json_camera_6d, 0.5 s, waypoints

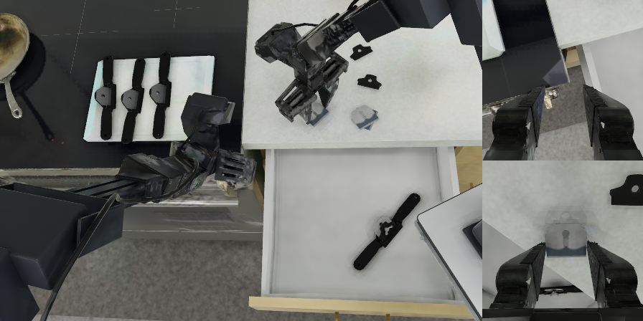R 147 -97 900, 16 36 92, 74 -66 13, 44. L -22 -3 850, 30 -14 94, 94 22 -27, 39. Camera 850, -16 -35 -92
{"right": {"position": [0.147, -0.097, 0.900], "rotation": [-0.656, -0.656, 0.373, 0.737, -0.663, 0.129], "gripper": 0.044}, "left": {"position": [-0.022, -0.003, 0.850], "rotation": [0.167, -0.967, -0.194, 0.939, 0.216, -0.267], "gripper": 0.039}}

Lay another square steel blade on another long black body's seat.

{"right": {"position": [0.147, -0.097, 0.900], "rotation": [-0.657, -0.656, 0.370, 0.736, -0.664, 0.130], "gripper": 0.040}, "left": {"position": [-0.178, -0.112, 0.918], "rotation": [-0.096, -0.897, -0.431, 0.987, -0.029, -0.159], "gripper": 0.040}}
